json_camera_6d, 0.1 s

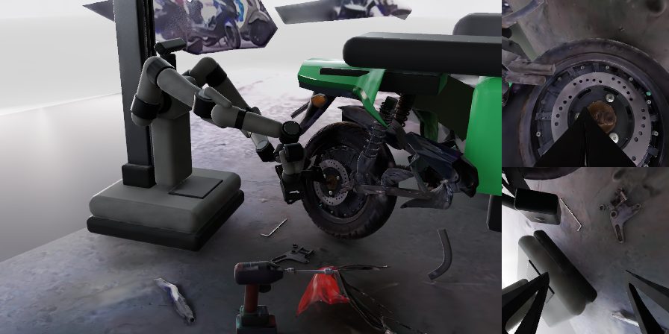R 122 80 1689, -8 54 84, 21 83 -52, 90. L 271 51 1854, 75 61 24, -57 43 70, 0. Camera 956, 0 -94 -34
{"right": {"position": [0.122, 0.080, 1.689], "rotation": [0.973, -0.136, 0.184, 0.214, 0.829, -0.517], "gripper": 0.090}, "left": {"position": [0.271, 0.051, 1.854], "rotation": [-0.322, 0.666, -0.673, -0.572, 0.430, 0.699], "gripper": 0.000}}

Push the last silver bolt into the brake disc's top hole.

{"right": {"position": [0.122, 0.080, 1.689], "rotation": [0.974, -0.135, 0.183, 0.212, 0.829, -0.517], "gripper": 0.090}, "left": {"position": [0.236, 0.047, 1.844], "rotation": [-0.324, 0.657, -0.680, -0.557, 0.449, 0.699], "gripper": 0.041}}
